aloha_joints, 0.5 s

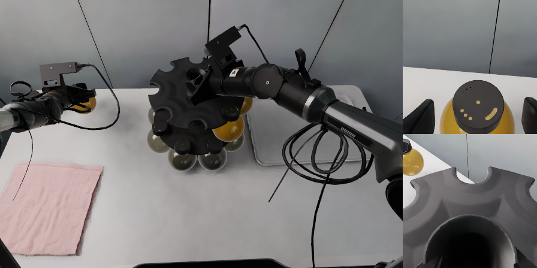R joints 31 106 -82 32 20 -38, 439 5 251, 59 57 -56, 70 -72 0, 37. L joints 8 119 -67 -2 -14 1, 541 378 116, 83 11 -55, 13 -99 0, 63. Camera 1 16 687, 55 -3 -84, -3 -100 2
[0.134, 2.071, -1.174, -0.036, -0.237, 0.025, 0.63, 0.548, 1.848, -1.437, 0.554, 0.344, -0.661, 0.37]

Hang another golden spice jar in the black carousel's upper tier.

[0.135, 2.149, -1.240, -0.024, -0.254, 0.014, 0.64, 0.548, 1.848, -1.437, 0.554, 0.344, -0.661, 0.35]
